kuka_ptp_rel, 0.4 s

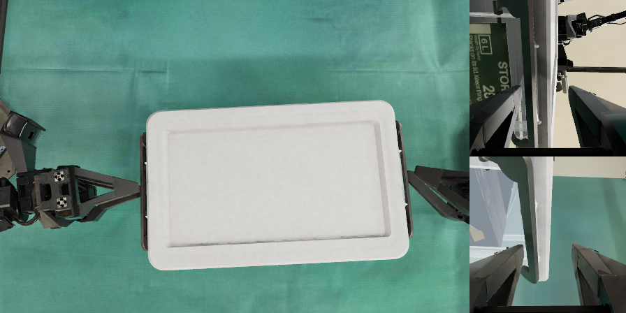R joints 70 -2 75 -90 88 70, -62 -221 168, 31 95 -3, -2 4 100, 36. L joints -45 -1 70 -59 -75 -72, -79 148 165, 18 -98 -6, 0 -6 100, 36. Camera -153 9 790, 18 1 -98, 1 -100 -1

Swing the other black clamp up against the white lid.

R: PTP_REL {A1 -0.13, A2 0.06, A3 0.24, A4 -0.30, A5 -0.12, A6 0.01}
R: GRIP(36.4)
L: PTP_REL {A1 -0.10, A2 -0.09, A3 -0.16, A4 -0.13, A5 0.09, A6 0.22}
L: GRIP(35.7)
